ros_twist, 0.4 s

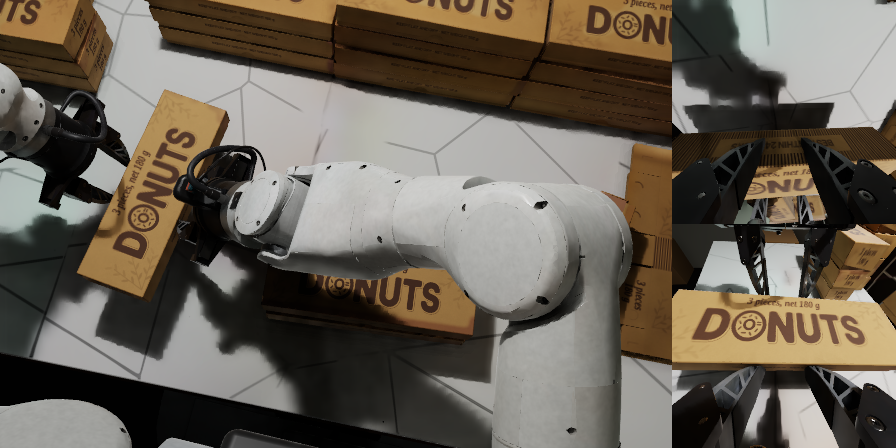R 338 245 117, 13 65 -75, 99 -12 7, 45. L 351 354 123, 2 -40 -92, 99 -11 7, 44. Camera 106 -7 1073, 26 6 -96, 23 -97 0

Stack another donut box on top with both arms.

right_twist: {linear: {x: -0.029, y: -0.172, z: 0.098}, angular: {x: -0.13, y: 0.04, z: -0.70}}
right_gripper: {position: 0.045}
left_twist: {linear: {x: 0.024, y: -0.193, z: 0.094}, angular: {x: 0.09, y: -0.03, z: -0.69}}
left_gripper: {position: 0.044}
